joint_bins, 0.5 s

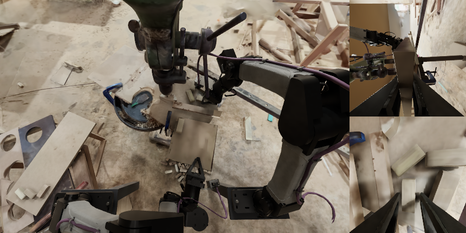R joints 12 129 91 -46 -24 -54, 412 -151 20, -1 41 -91, 92 -36 -17, 38. L joints -94 146 54 79 -79 78, 136 -96 27, 97 -25 -4, -4 2 -100, 18. Camera 107 -3 612, 35 -1 -94, -1 -100 1

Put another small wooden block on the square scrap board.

127 125 134 115 127 126 0 128 128 128 128 128 128 0
